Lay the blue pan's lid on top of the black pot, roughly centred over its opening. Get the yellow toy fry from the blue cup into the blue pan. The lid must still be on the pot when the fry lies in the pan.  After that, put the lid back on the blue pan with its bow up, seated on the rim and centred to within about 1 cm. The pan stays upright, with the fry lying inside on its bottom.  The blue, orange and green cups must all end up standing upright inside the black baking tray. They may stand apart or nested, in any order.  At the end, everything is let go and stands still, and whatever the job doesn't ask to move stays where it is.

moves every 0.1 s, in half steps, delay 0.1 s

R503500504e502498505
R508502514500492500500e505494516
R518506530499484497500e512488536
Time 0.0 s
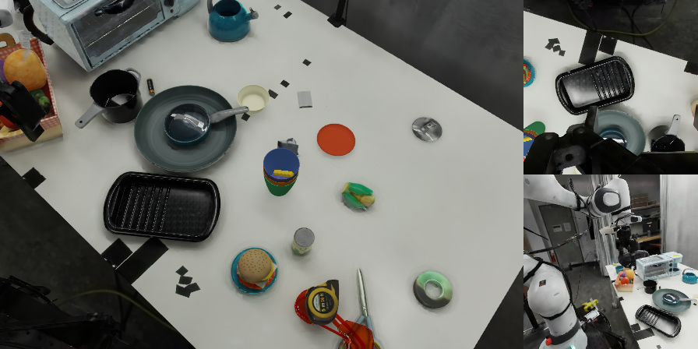C562 R418627331499600498408500539088e375544223

R530510553499474497500e519482561
R546516575497464496500e531476590
R559524596494456494500e541474618
R570536613492448493500e551478641
R578550629492440493500e559484660
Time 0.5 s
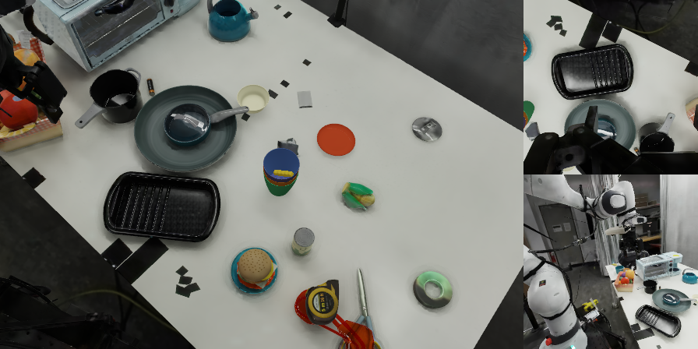C562 R423630342502600498402502519088e379542233

R583566641491434495500e567496673
R587582650493428496500e577510681
R587598654492424498500e586526686
R589614655493422501500e590544686
R588630653493420501500e595562681
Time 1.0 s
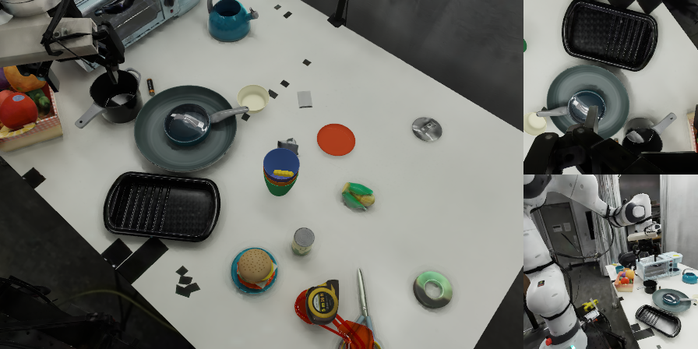C562 R436646365505600497403504475088e391543261

R586644647495420502500e597578673
R578654641498422504500e596594662
R570660631499424506500e595606647
R563662619501428507500e589614633
R558660607502432505500e583620616
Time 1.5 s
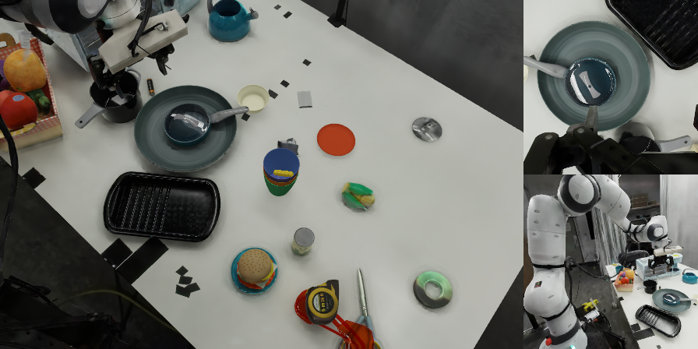C562 R448675386504600496426500432088e406556288

R551652594503438506500e576620598
R545640581506444506500e567616582
R537624570506450506500e558606566
R532602558507458504500e547592551
R526578548505466503500e537576536
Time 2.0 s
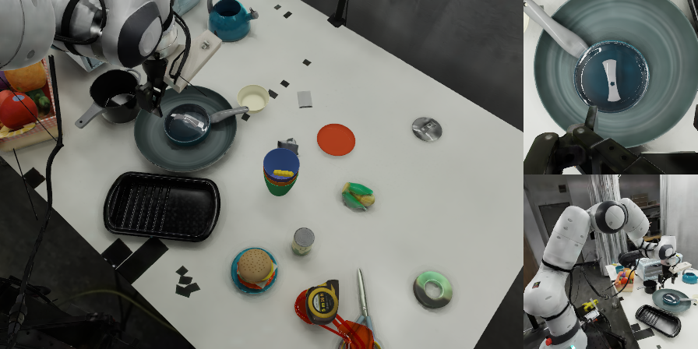C562 R454703397501600497453498412088e416574302

R520548538506476501500e526554523
R517522532504486500500e518532512
R513502526504492500500
R511494522504494500500
R509492516504494500500
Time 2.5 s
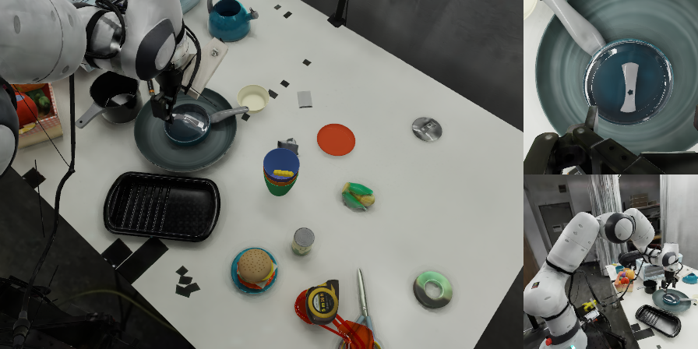C562 R455709400500600499460499408088e420581306

R508494511
R507496508
R507498508
R503498506
R502500505
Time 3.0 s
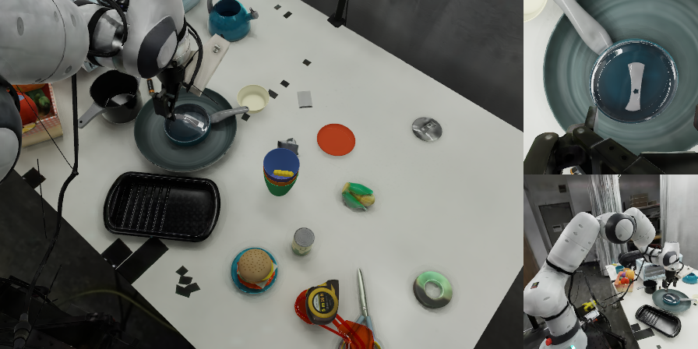C562 R456708401500600500462500407088e421582306

hold
hold
hold
hold
hold
R502518496501506494460
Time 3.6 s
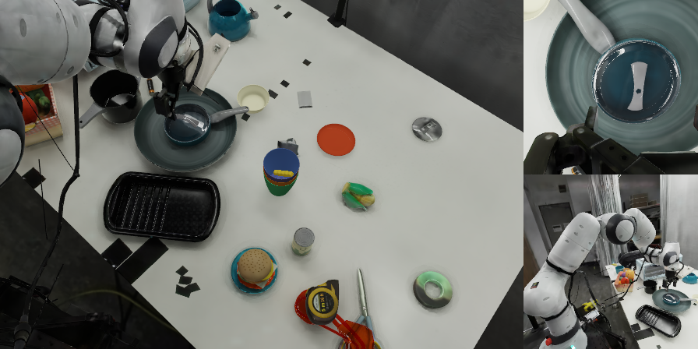C562 R456709402500600500463500407088e421583306

R503538495503510490460
R502556492503512490463
R500568487503512490472
R500558487500510491482
R500546488499508493491
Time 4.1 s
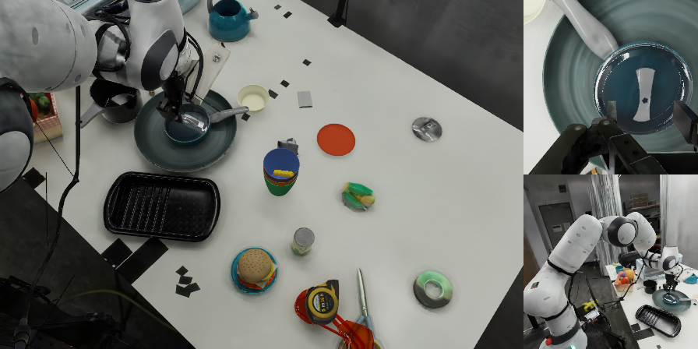C562 R457718402503600503460504408047e421585308

R500524491498506495500
R501510494498506495500
R505500496498506495500
R505498496498506495500
R505498496498506495500
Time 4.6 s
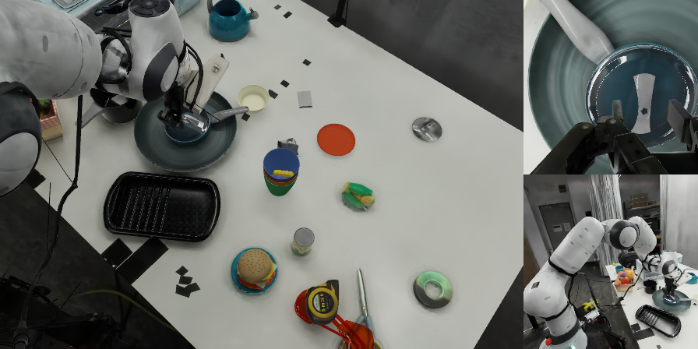C562 R456721401503600503459504409047e421588309

R505498496498506495500
R502496496
R501496498
R499496497501500498460
R502494496500500500460
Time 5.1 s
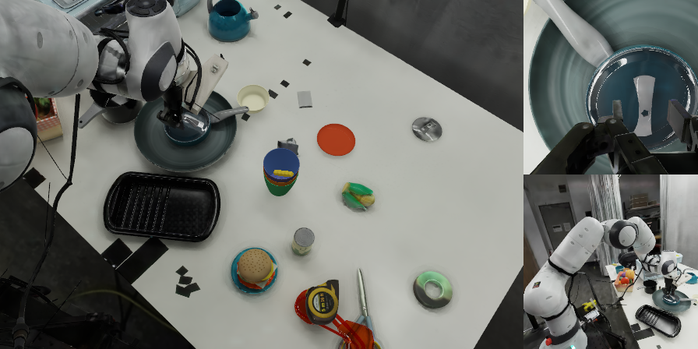C562 R457722402505600502457504410045e420588310

R501494494500500500460
R501496494500500500465
R498496495500500500474
R496498495499500502484
R496498495499500502488
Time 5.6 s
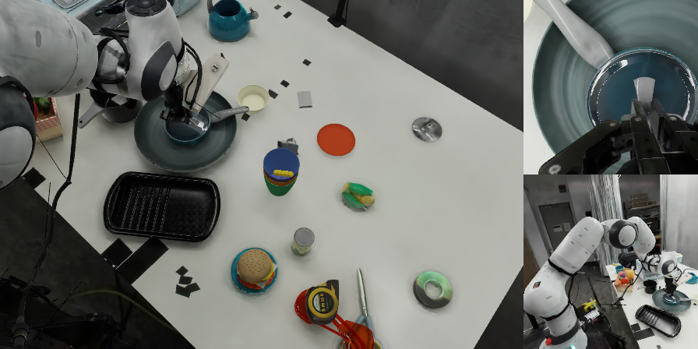C562 R457721402506600503457505410012e420588310

R496498495499500502488
R497498496499500502488
R497498496
hold
hold
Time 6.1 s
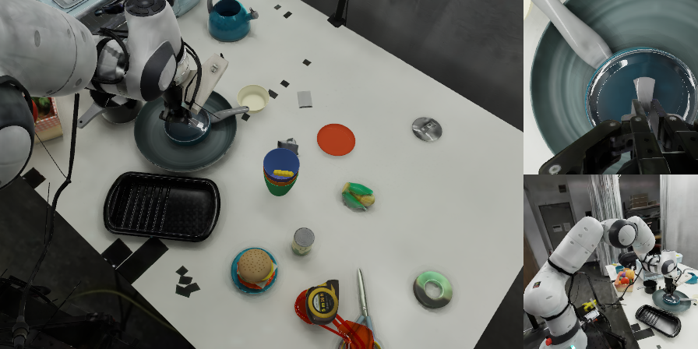C562 R457721401506600502457505410012e420586309

hold
R497476496
R497452496
R480428503
R463412509499504502490
R438420518500506504490
R420436525497508505490
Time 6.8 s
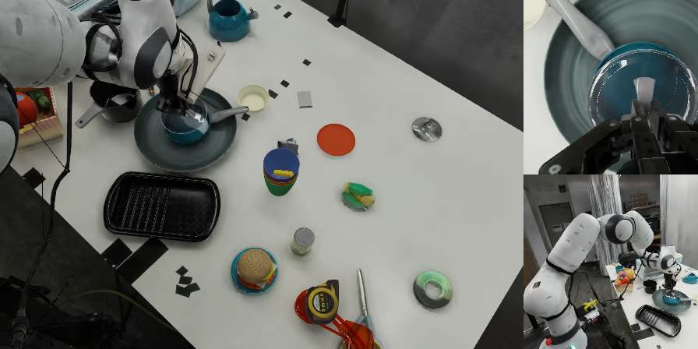C562 R454710403506600503456505410012e418582307

R415454527497510505490
R409468530497510505490
R408478534499512506490
R413482535499512506490
R412486536497512505490
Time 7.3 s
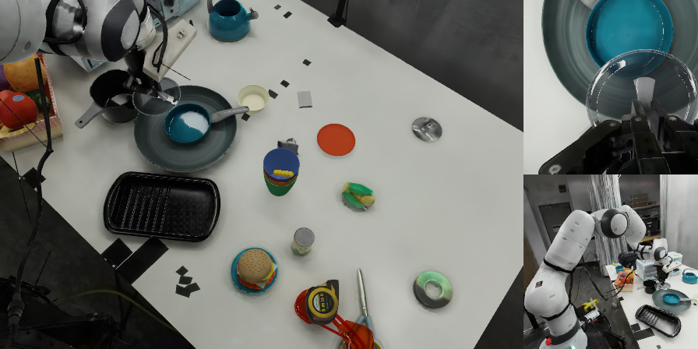C562 R438702408504600502452503413012e411577307

R412490541497512505490
R414492544497510505490
R441496536500508504490
R449500536500508504490
R457506533500508504490
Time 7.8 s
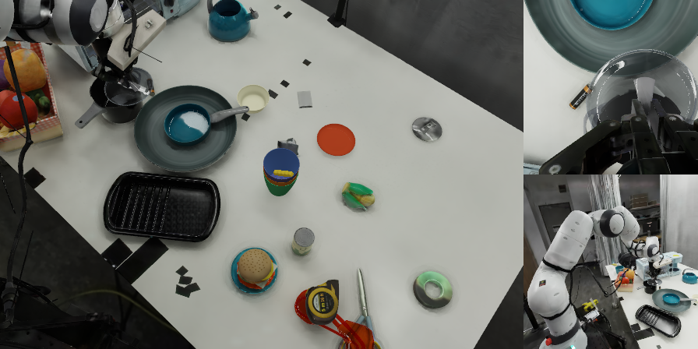C562 R424700412503600501447502415012e406576309

R459508534500508504490
R460510535500506504490
R463512535500504504490
R468514533500504504490
R471514532500504504490
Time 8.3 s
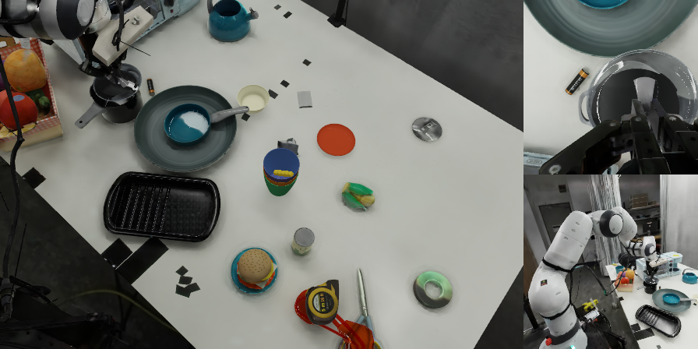C562 R418700414502600501445502416012e404577310

R474514531500504504490
R474514531498504504490
R474514531498504504490
R477514531
R482514529
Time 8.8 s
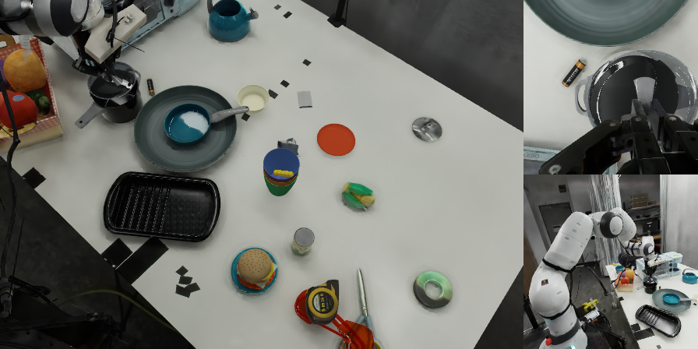C562 R414700416502600500444501417012e403578311

R487514525
R492514523
R493512521
R493512521
R493512521
R493510521
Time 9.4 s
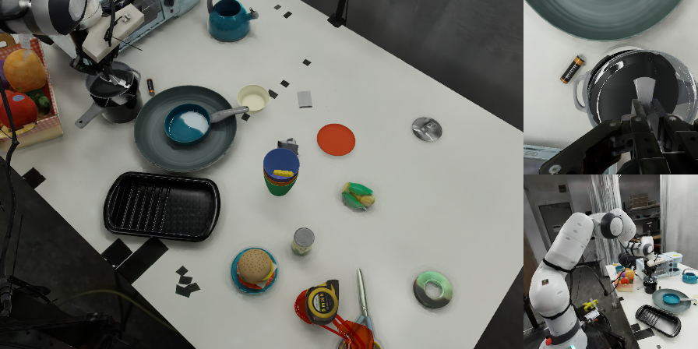C562 R413701417501600499444500417012e402579312

R497506519
R500502513
R503498506
R504496500
R505496498
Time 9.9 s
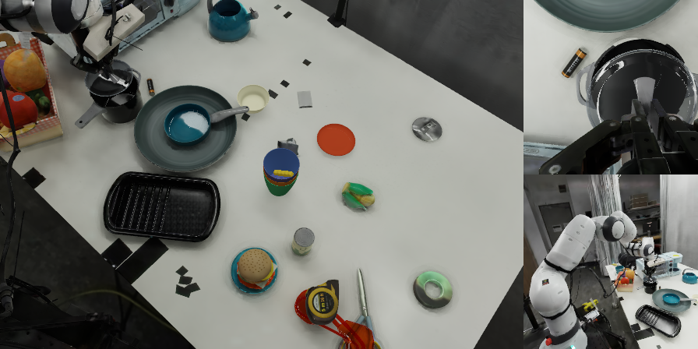C562 R412702420500600500443500418012e402582314

R505496496
R502498496
R500498496
R498498495
R498498495
R500498496
R500498496
R500498496
R501508489
R501518485
R502522483
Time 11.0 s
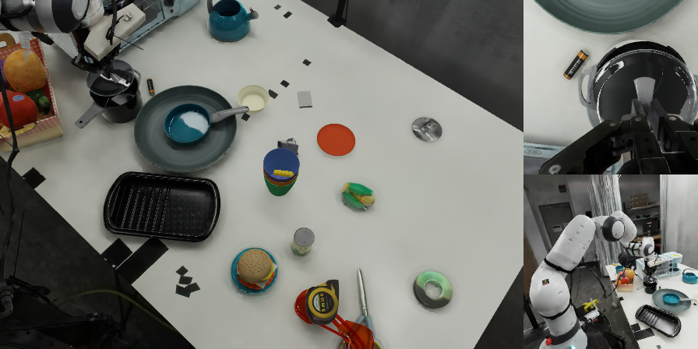C562 R413703419500600499443499418012e402582314

R501524489
R501524498
R500524504
R500520509
R499522511
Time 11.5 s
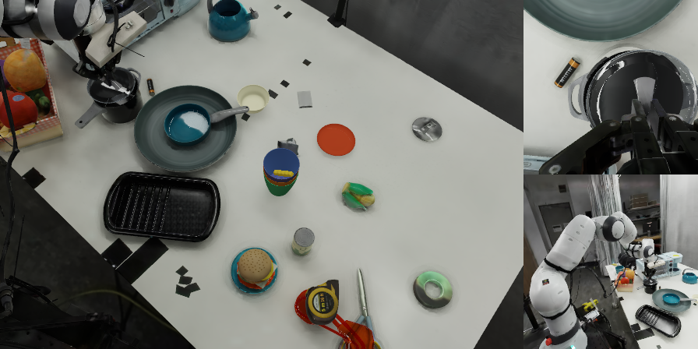C562 R413705416500600497443498418012e402582314

R499524511
R500524512
R500524512
R500520512
R500516512
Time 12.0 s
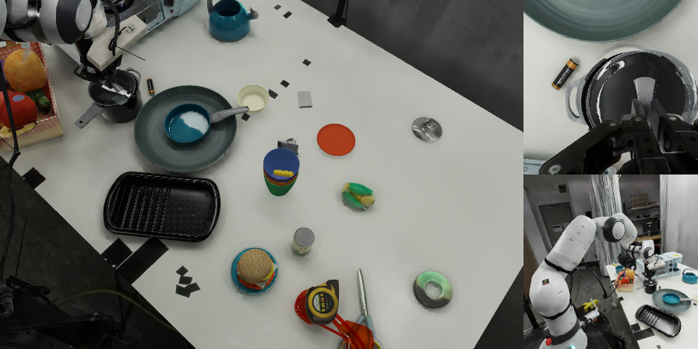C562 R413707416500600497443498418012e402583314

R500512512
R500512512
R500512512
R500512512
R501510510
R501508507
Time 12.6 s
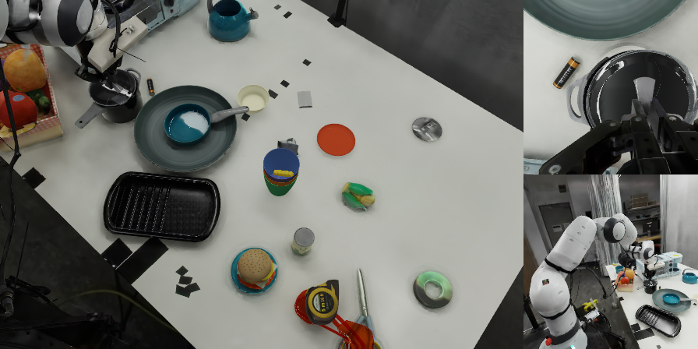C562 R413709417500600499443499418012e403584315

R502504505
hold
hold
hold
hold
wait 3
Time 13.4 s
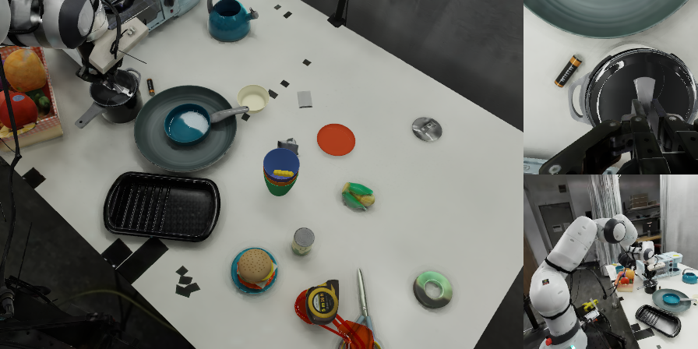C562 R413709418500600500443500418012e403584315

R501500498500500500536
R499502497500500500536
R499502497500502500535
R499500497500502500526
R499496497500502500517
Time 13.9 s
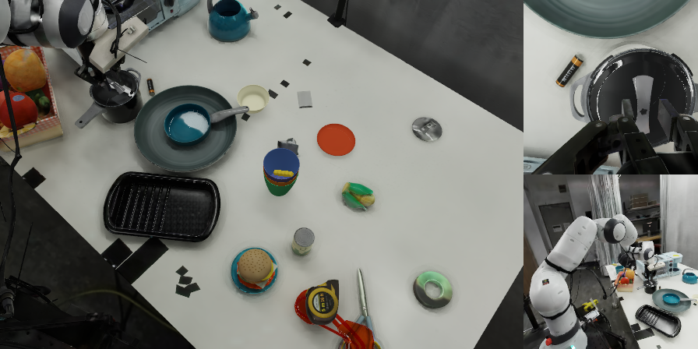C562 R413709418500600500444500417039e403584315

R499490497500502500508
R503454495500502500490
R508416493498502499490
R532412474495502493493
R554420452490504485500
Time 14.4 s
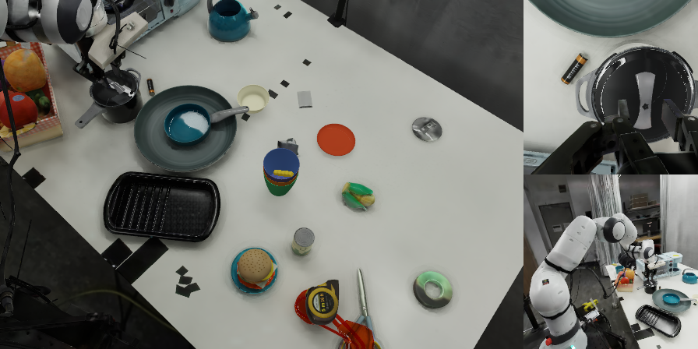C562 R414703419502600501443501418037e402582314

R547448451491504488500
R554474438490506485500
R559490430487506482500
R565494422486508479500
R569492419486508479500
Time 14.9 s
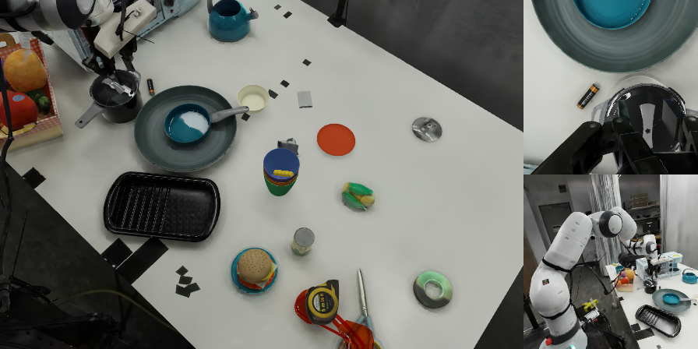C562 R427698412512599496443504418038e402577311

R569486419486508479500
R569482419487508477500
R569482419487508477500
R567482418486508476500
R566484420487510477500
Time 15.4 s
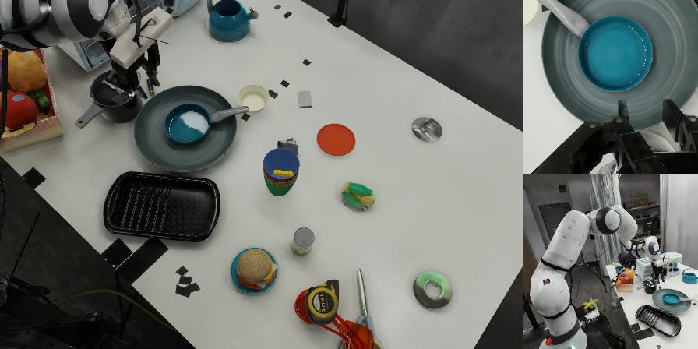C562 R443698402526596489442506419038e402575309

R565484422487510477500
R566486420487510477500
R565486422487508477500
R565486422487508477500
R565486422489508478500
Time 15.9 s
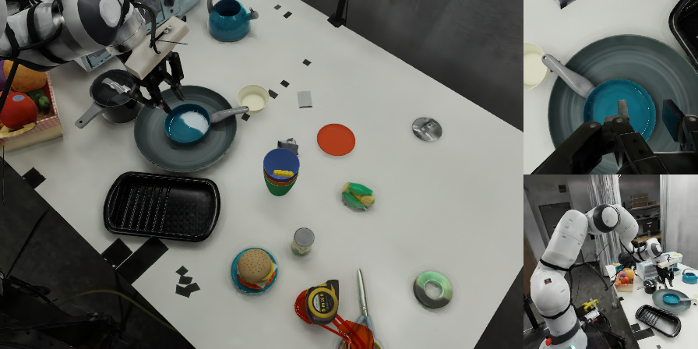C562 R459697392540590481442509419038e402573308

R563486423489510478500
R563486423489510478500
R564486424489510478500
R563486425489508478500
R563488425489508478500
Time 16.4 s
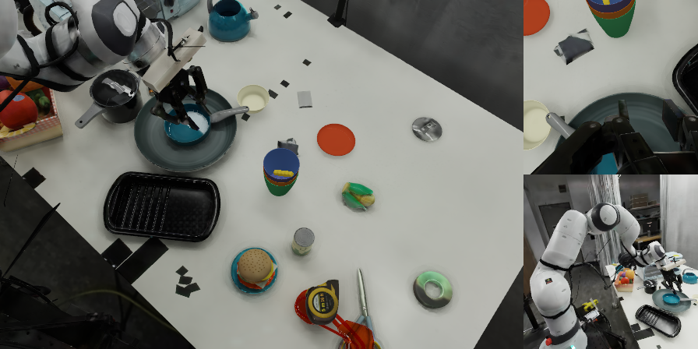C562 R474696381552581474441513420038e402573308

R565492426489510478500
R563494427489510478500
R566498429487510477500
R564500432489508478500
R559502439491508479500
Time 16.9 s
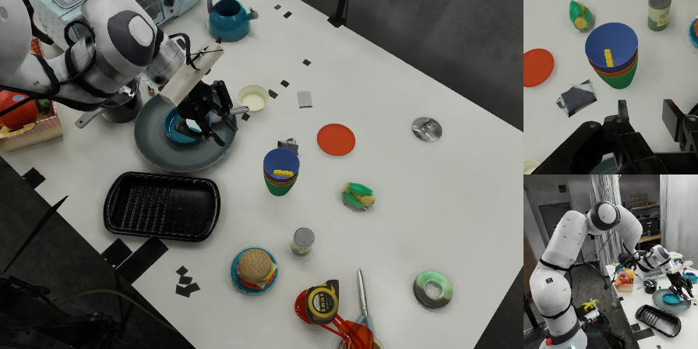C562 R489694370562571467441515421038e403574308

R542504448492508482500
R533504456494506485500
R526502462496506486500
R521502466495506488500
R517502468496506491500
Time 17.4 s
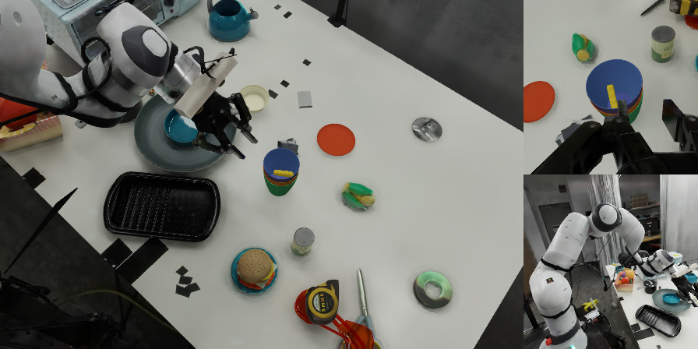C562 R498694364568564464441517421038e404576310

R514502471496506491500
R513502473498506492500
R506502476498506492500
R505502478498506495500
R505502478497506494500
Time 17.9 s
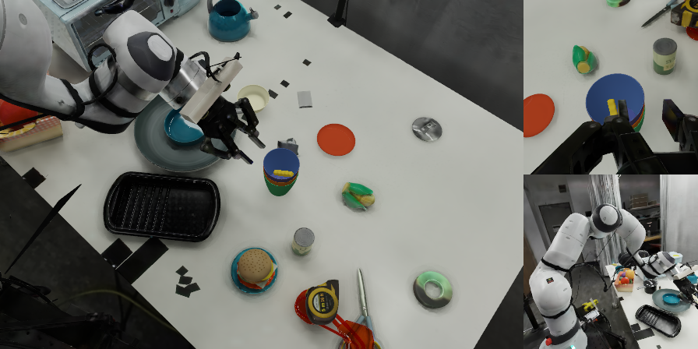C562 R501694361569562463441518421038e404577310

R508500477498506492500
R506502481498506495500
R502502483498504495500
R499502486500504496500
R496502486
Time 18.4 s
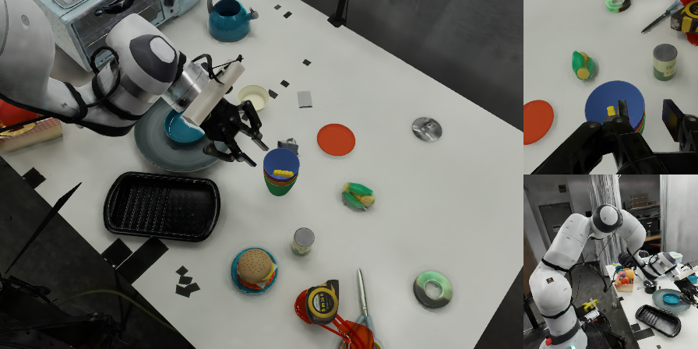C562 R502694360570560462441518421038e404577310

R495504488
R493504487
R495504488
R495502488
R498500492
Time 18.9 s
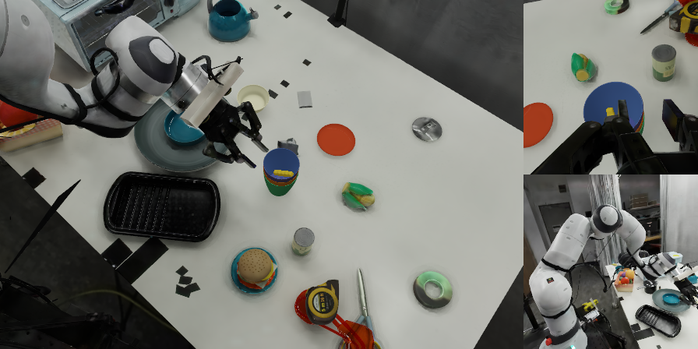C562 R502695359571559461441519422038e404578311

R498498495
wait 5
R509512496
R519524490
R530538487
R537552486
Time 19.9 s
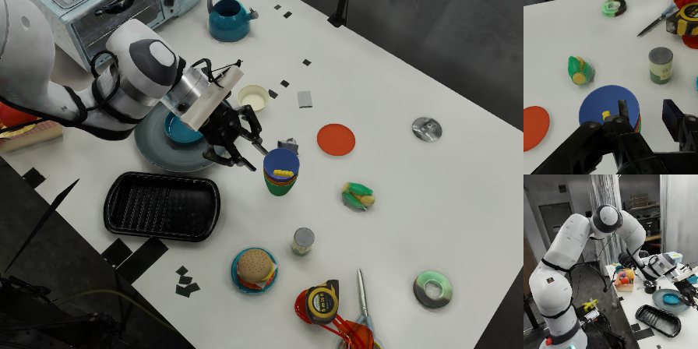C562 R503695357571558460440519422038e404578311

R542560489
R545562493
R541554500
R536544506
R527532513
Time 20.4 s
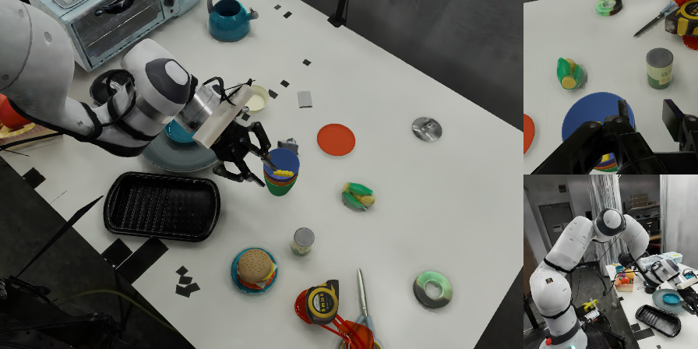C562 R508703352570558459439518422038e407582313

R521524516
R517518519
R515516518
R513514514
R510512507
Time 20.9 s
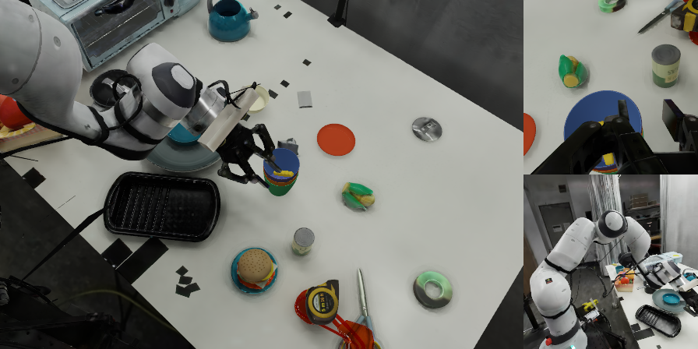C562 R510705353571558460440519422038e408584313

R504508505499500502462
R501504503499500502462
R496502503499500502464
R495500502499500502474
R494498499499500502484
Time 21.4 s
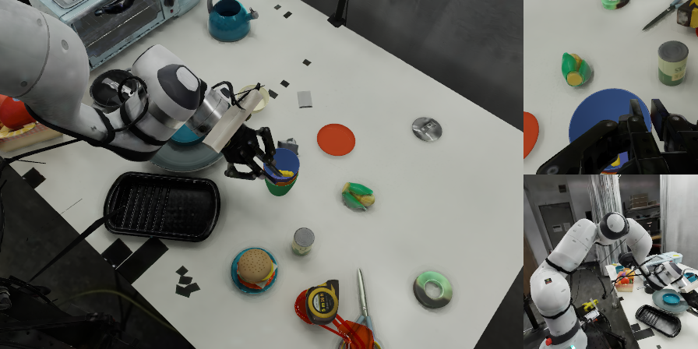C562 R511706354571559461440520422006e409586314

R496498498499500502493
R497496496499500502495
R497496496499500502495
R497496496499500502495
R497496496
R497496496
